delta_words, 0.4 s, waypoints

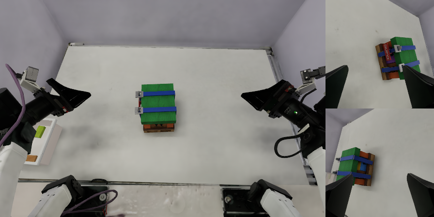R 296 489 288, -45 29 84, 74 65 17, 91. L -285 493 296, 47 30 83, 74 -65 -18, 92. Camera 706, -1 89 45, 100 1 0

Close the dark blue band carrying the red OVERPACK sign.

R left 1 down 2 near 1 tipnear 1 open 1 L tipaway 0 open 1
